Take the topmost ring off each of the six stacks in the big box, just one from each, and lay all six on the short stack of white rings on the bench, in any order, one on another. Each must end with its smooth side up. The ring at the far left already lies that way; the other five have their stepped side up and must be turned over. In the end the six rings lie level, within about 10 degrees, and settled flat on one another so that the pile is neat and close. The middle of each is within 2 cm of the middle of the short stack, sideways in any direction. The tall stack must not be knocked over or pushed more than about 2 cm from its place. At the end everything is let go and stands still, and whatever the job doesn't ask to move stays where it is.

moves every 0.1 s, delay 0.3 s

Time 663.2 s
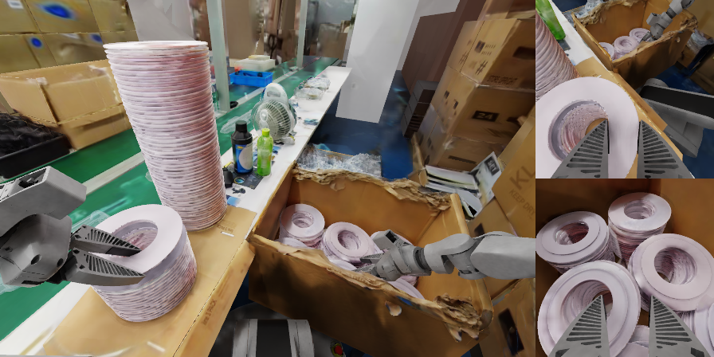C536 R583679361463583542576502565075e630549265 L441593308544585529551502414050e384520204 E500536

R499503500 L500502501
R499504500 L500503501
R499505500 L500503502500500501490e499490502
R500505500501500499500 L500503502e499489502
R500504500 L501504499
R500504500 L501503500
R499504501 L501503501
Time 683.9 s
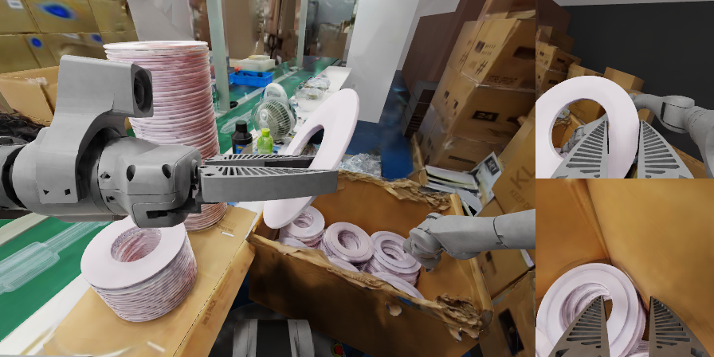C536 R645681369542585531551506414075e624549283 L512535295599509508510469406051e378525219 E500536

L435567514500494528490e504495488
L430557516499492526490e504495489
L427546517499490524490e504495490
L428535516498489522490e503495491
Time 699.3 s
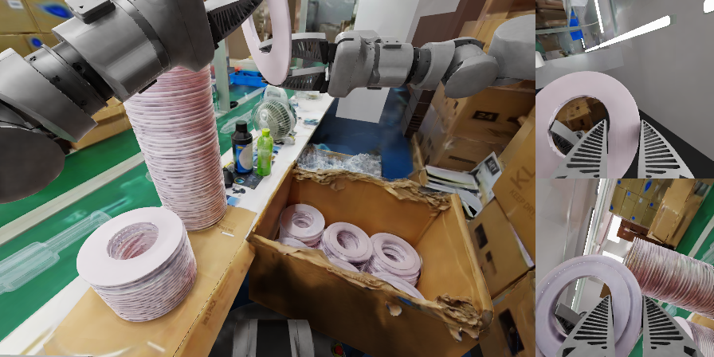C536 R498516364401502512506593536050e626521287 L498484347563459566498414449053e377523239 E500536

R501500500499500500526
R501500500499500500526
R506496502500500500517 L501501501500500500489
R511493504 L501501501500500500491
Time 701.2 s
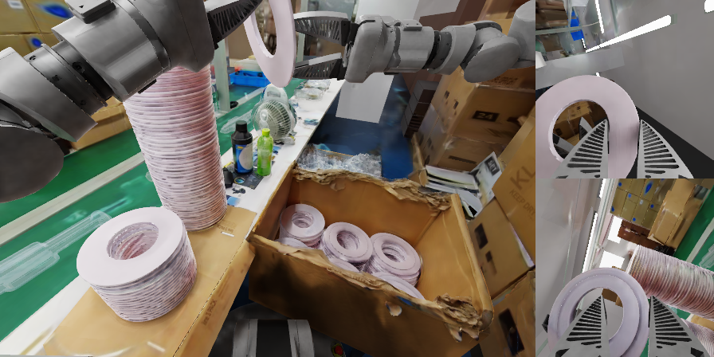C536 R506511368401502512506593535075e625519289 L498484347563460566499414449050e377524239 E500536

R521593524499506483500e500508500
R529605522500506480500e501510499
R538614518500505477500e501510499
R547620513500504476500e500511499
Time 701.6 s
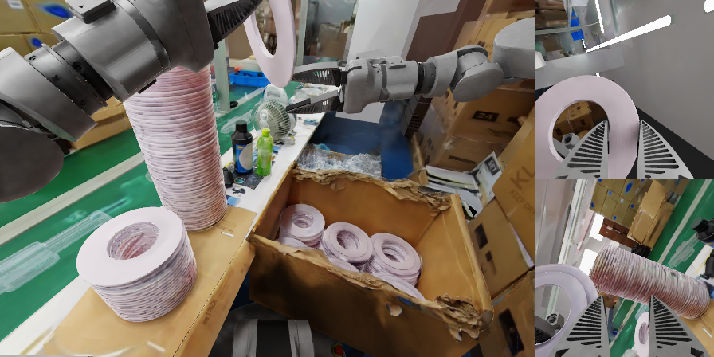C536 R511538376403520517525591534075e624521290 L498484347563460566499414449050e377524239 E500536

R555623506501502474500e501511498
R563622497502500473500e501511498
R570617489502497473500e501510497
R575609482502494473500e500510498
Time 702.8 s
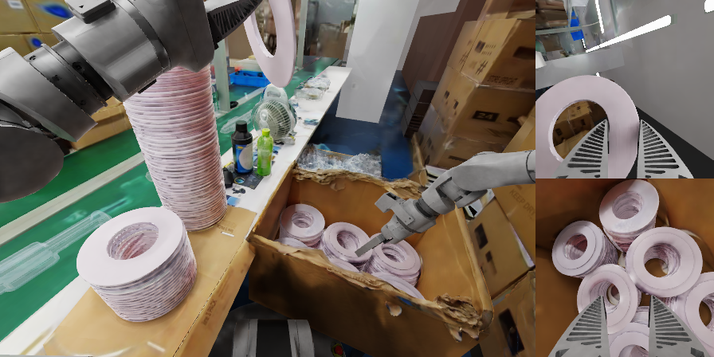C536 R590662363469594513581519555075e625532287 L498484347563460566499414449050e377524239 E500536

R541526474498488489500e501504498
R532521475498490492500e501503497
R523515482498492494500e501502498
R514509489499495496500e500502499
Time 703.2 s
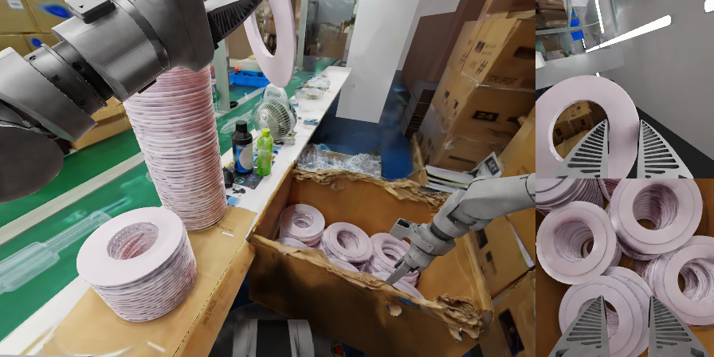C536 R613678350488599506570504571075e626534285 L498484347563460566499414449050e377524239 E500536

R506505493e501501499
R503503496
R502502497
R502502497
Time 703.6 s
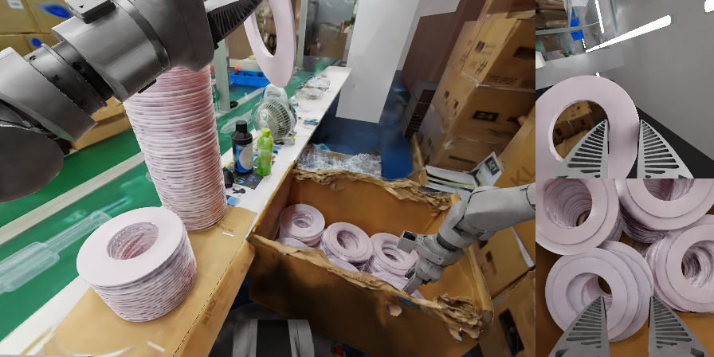C536 R621682344495600503564500577075e626534285 L498484347563460566499414449050e377524239 E500536

R502502497
R502502498
R502502498
R502502498
R502502498
R502502498 L502499498501501500490e500500500
R502502498 L505494492504502501490e500500499
R502501498 L510489483508503503490e500499498
L515485474511505505490e500499496
L519486466514506507490e500499494
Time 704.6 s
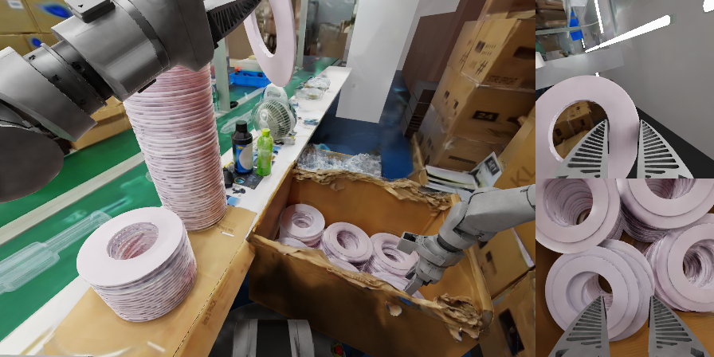C536 R621683344495600503563500577075e626534285 L498483347563459566499415448050e377524238 E500536

L523488458517507509490e500499493
L526495452518509511490e500498493
L529504448519510513490e500498492
L530517446519510516490e500498492
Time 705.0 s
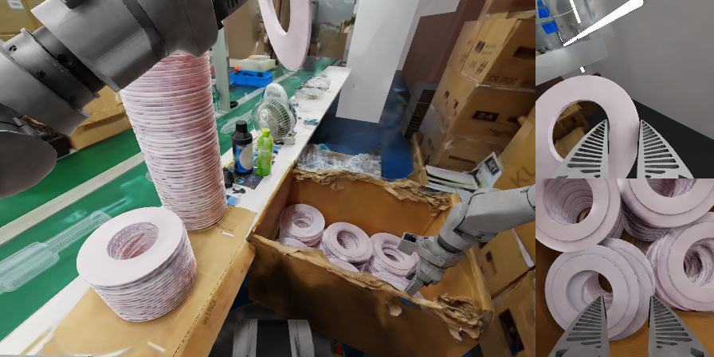C536 R621683344495600503563500577075e626534285 L504477334571453553502426432050e377524237 E500536

L530530445519511519490e500497490
L527546449519511522490e501496490
L522562456517510524490e501496490
L514576464514509526490e501496489
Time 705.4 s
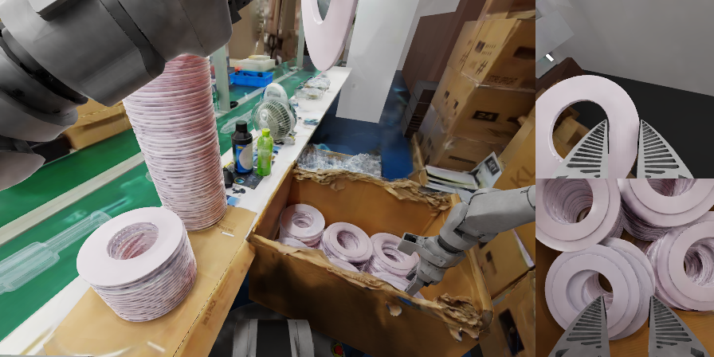C536 R621683343495600503563500577075e626534285 L516479311586457528504451413050e377523233 E500536

L504586473512508529490e501495488
L492594484510506531490e502494488
L479598495507503531490e502494488
L465598504504501531490e502494488
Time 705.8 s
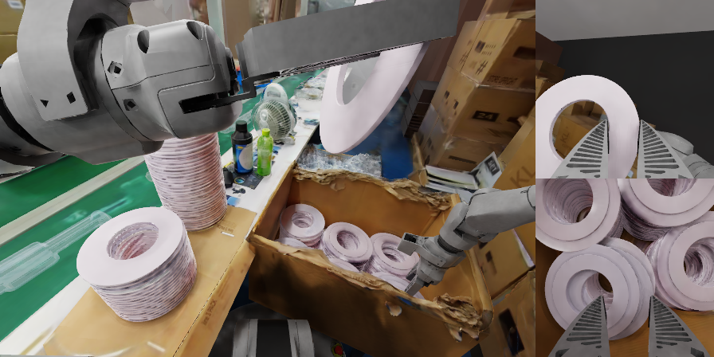C536 R621683343495600503563500577075e626534285 L524505293599487507504478403050e377521229 E500536

L452593510501499532490e502493489
L441586515499496531490e502492489
L432577518497493529490e503493489
L426565519496491527490e503493489
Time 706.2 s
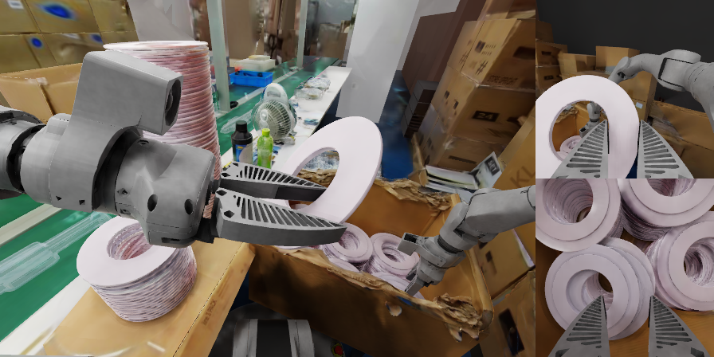C536 R621683343495600503563500577075e626534285 L514545292595532503506493400050e378519224 E500536

L423553518495489525490e503492490
L423543515495488522490e503493491
L426533512495488519490e503494491
L432523509495487517490e503493493
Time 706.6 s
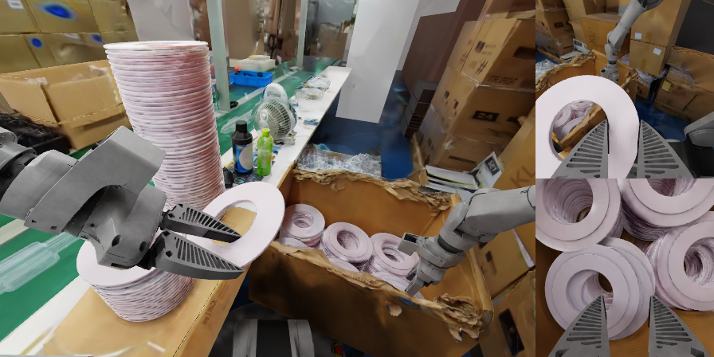C536 R621683343496600503563500577075e626534285 L485574301573568512518498402050e379516220 E500536

L441516506495488514490e502494495
L450511503496489511490e502495495
L460507502497491508490e502496495
L471505500497493505490e501497497
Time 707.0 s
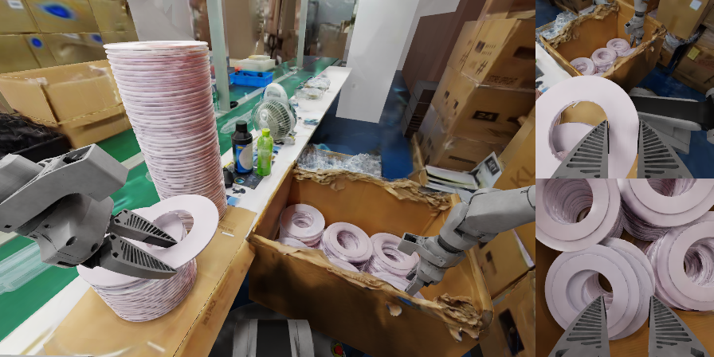C536 R621683344496600503563500577075e626534285 L456586307549585519534502406050e380513217 E500536

L483503499498495503490e501498498
L493502498e500499499
L497501498
L498501499
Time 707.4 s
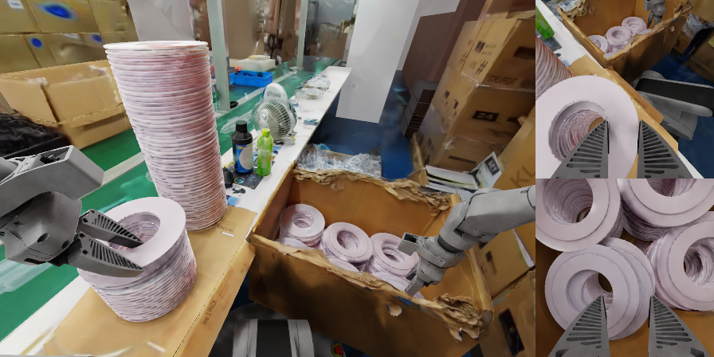C536 R621683344496600503563500577075e626534285 L442588309537590522544503410050e380512215 E500536

L499501499
L499501498
L499501498
L499501498
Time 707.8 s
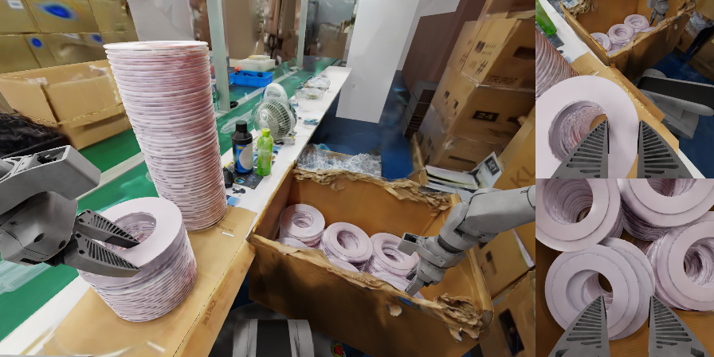C536 R621683344496600503563500577075e626534285 L441588309536591522545504411050e380511215 E500536

L500501498
L500501498
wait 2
R499502500 L500502499
R499504500 L500503499
R499505499501500500500 L500504500
R498505499502500500500 L500504501
R497505498 L500504501e501493500
R498504498 L500503501e501493500
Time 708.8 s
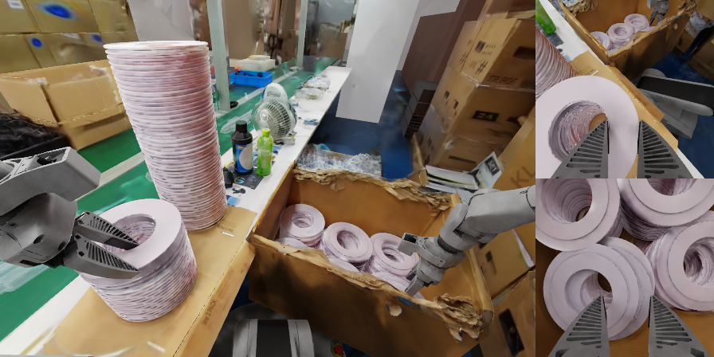C536 R622684344496600504563500578075e626535285 L440589308536591521546503411050e380511215 E500536

R498504498501500499500 L501503499
R498505500 L501503500
R498506498 L501503500499501499490
R498505498501501499500 L501503500
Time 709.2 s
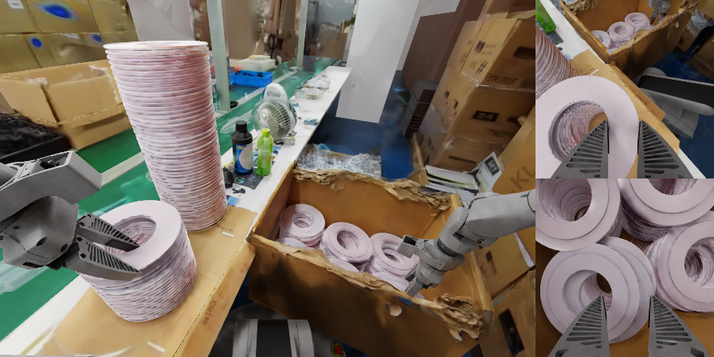C536 R621685344496600506563498578075e626535284 L440590309535591521546503411050e381510215 E500536

R497505499 L501503501
R497504497 L501502501
R498504499 L500502502
R498504500 L500503502
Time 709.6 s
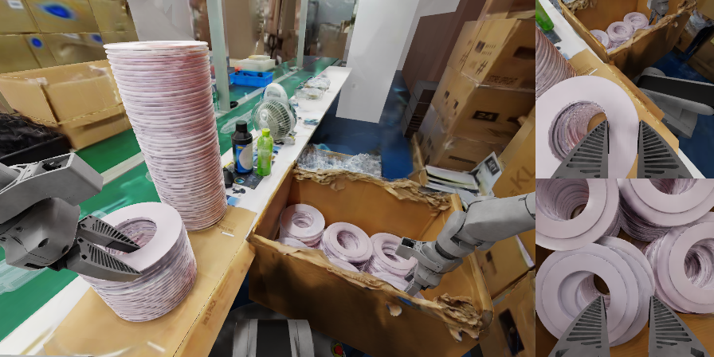C536 R621687344498600508563495578075e626536284 L440591308536591520545502411050e380510215 E500536

R498505500 L500503501
R497505500 L499503501
R497505500 L499503501
R497505500 L500503501
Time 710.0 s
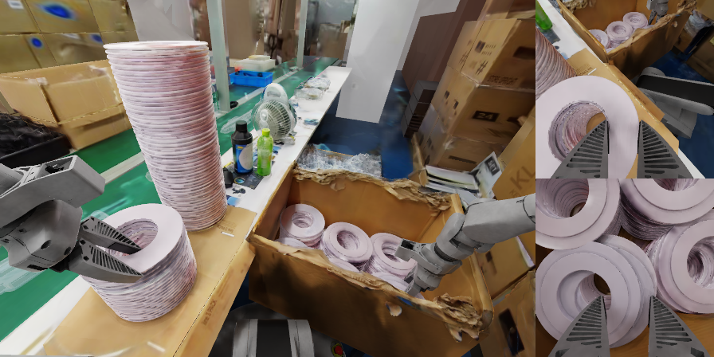C536 R622688344498600508563495578075e626537284 L440592308536591520545502411050e380510215 E500536

R497505500 L500502501
R497505500 L500502501
R498504500 L500502501
R498503500 L501503501
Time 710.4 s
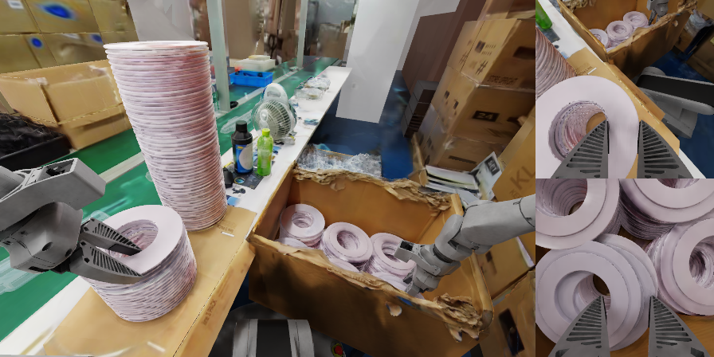C536 R622689344498600508563495578075e625538285 L440593308536591520545502411050e380510215 E500536

R500500500 L500500500
R500500500 L500500500
R499499499
hold
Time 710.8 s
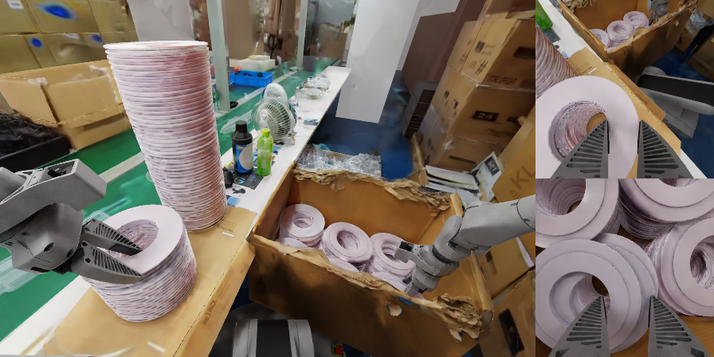C536 R622690344498600508563495577075e625538285 L440594309536591520545502411050e380510215 E500536

hold
R500499499500500499465 L500500501500500500518
R500499499500500499465 L500500501500500500518
R500500498500500500484 L500500500500500500512
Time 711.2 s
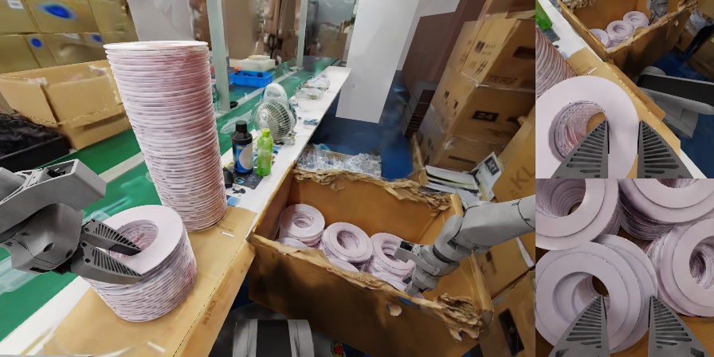C536 R621690344498600508563495577075e625538285 L440594309536591520545502411050e380510215 E500536

R501501499500500500490
R501501499500500500490
R500501499499500500490
R500501500
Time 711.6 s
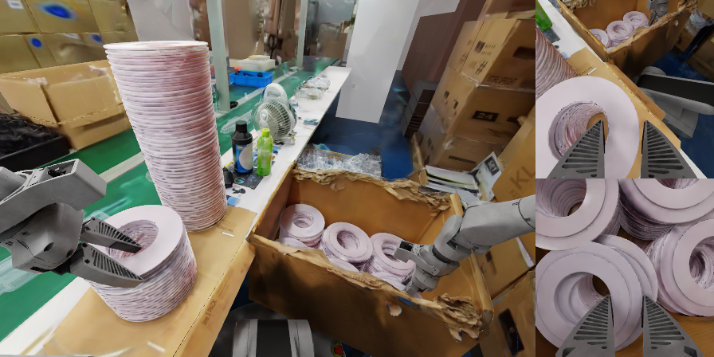C536 R621690344498600508563495577051e625538285 L440594309536591520545502411065e380510215 E500536

R500501498
R499501497
R498501497
R499495499
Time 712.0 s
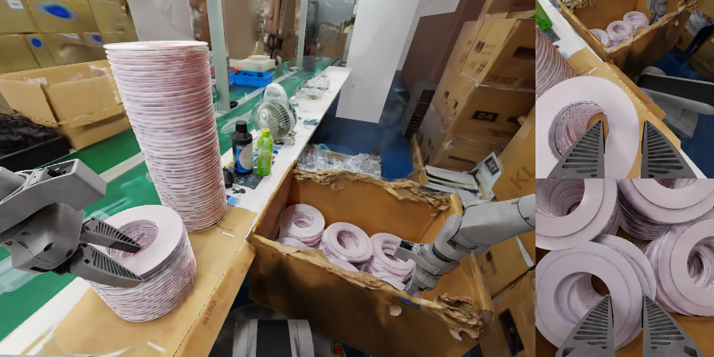C536 R622690345499600508563494577051e625538285 L440594309536591520545502411065e380510215 E500536

R500490501
R502486503
R502485504
R501485504
R501491502
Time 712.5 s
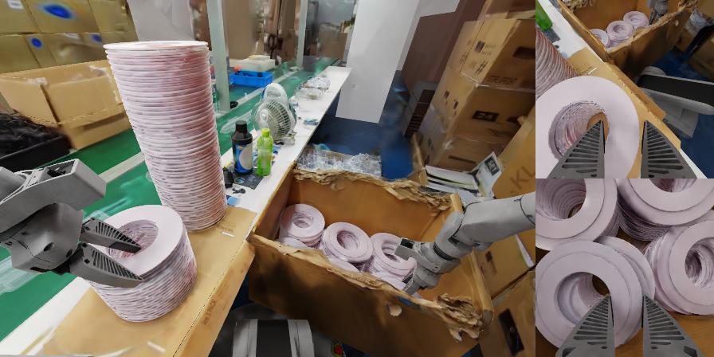C536 R622687345498600508563495577051e626537285 L440594309536591520545502411065e380510215 E500536

R500491503
R498489504500501501490
R497487506
R498487505500501502490
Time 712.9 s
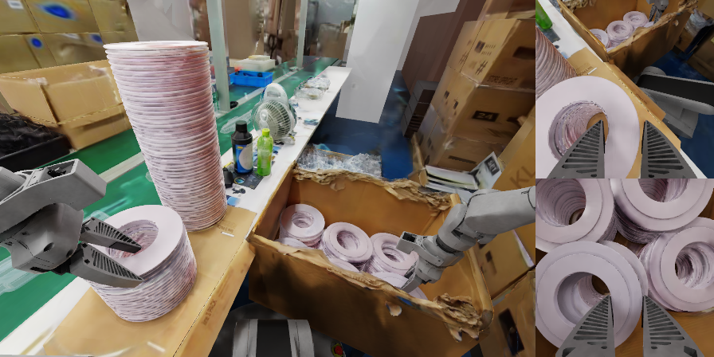C536 R622682347498600508563495577051e626534284 L440594309536591520545502411065e380510215 E500536

R498486505
R499491503
R491482511500503504490 L500490500
R484471519499505507490 L500480500
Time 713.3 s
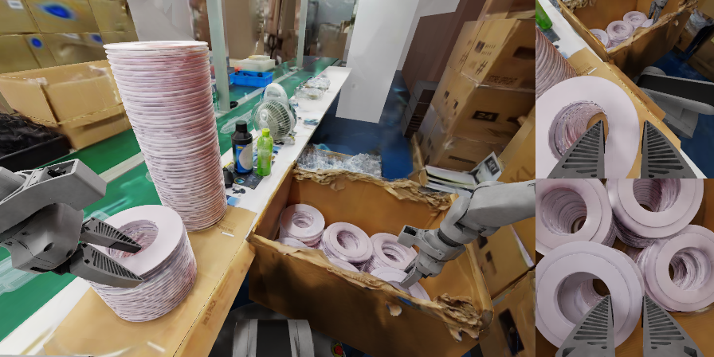C536 R621677349497600509564496577051e627532283 L440594309536591520545502411065e380510215 E500536

R477461530501506509490 L506475501500498495500
R474458533502505510490 L511473503500496491500
R477461527501505509490 L514474507501494486500
R481466522501504508490 L517477510501493483500
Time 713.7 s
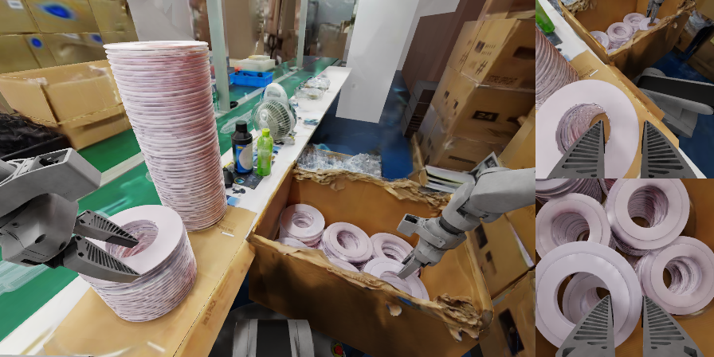C536 R617669354490599508567500574051e627529284 L441588309537591521545502411065e381510215 E500536

R480464520501503508490 L517475514502493482500e503505490
R478460520501503508490 L518473514502493482500e503504491
R473454520501504509490 L518472511501494483500
R470451520501504510490 L518470509501496484500
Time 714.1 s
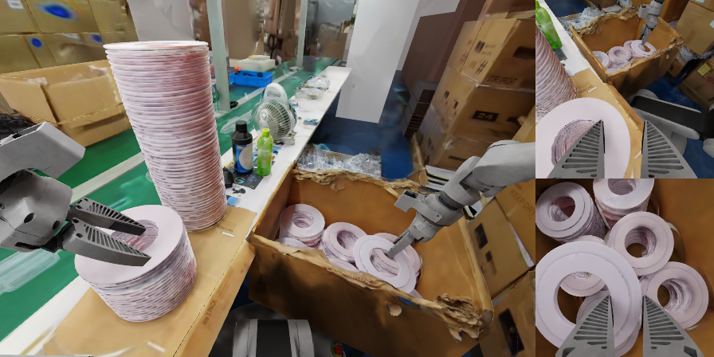C536 R608654364479597511571508570051e627525285 L448579311553581524551492414065e381513212 E500536

R467451517500503511490 L519468509500496484500
R466451514500503511490 L520468509500496483500
R464451511500502511490 L519470509500496483500
R462451508500501512490 L518469510500496483500
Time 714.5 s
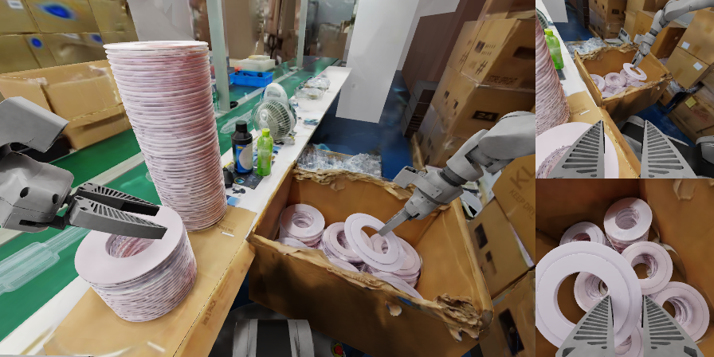C536 R598637371467594513573516567051e626521285 L456567314570566528553479418065e382515210 E500536

R462452505499501512490 L518468510499497483500
R461453502499501512490 L517468510499497483500
R460453499499500513490 L517469509499497484500
R460452497499500513490 L517469509499497484500
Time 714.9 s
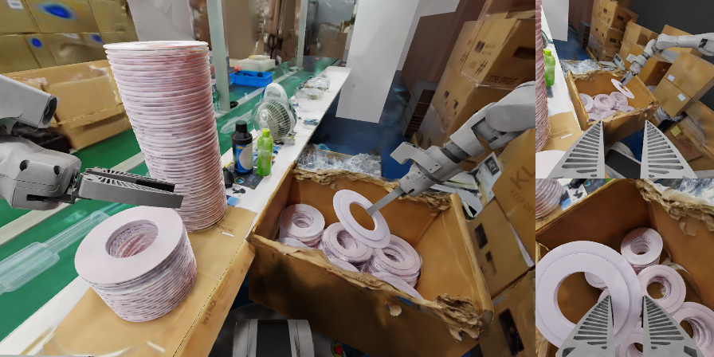C536 R584618375454588514571528565051e626517286 L465555317583547531550464421065e381518210 E500536

R461452496498500512490 L516469509499497485500
R461452495498499512490 L516469509498497485500
R461453494498499513490 L516470508498497485500
R461453492498498513490 L516471508498497485500
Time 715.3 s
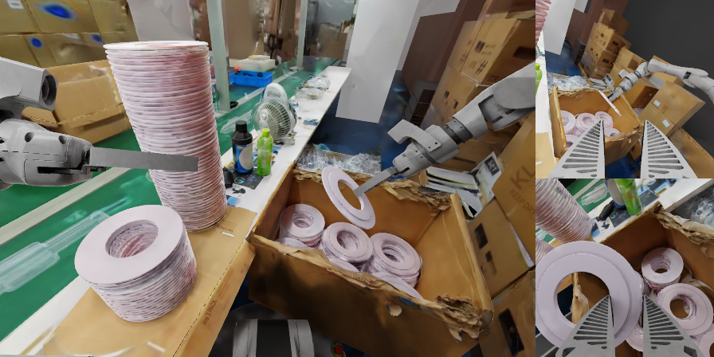C536 R568600374439579513566540564051e626514285 L473542320590528533543451424065e381519210 E500536

R462453490498498513490 L515470508497497485500
R462452490498498513490 L515470508497498486500
R463452489498498512490 L515471507497498486500
R463452488498497512490 L515471507497498486500
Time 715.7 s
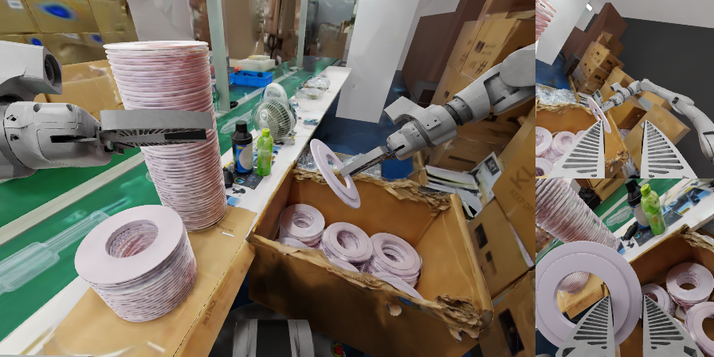C536 R553582372426567509556553564051e626511285 L479529323593508536534440428065e381520211 E500536

R464452487498497513490 L514471507496498486500
R464452486498497513490 L514471507496498486500
R465451485497497513490 L513471507496498487500
R466451485497496512490 L513471507496498487500
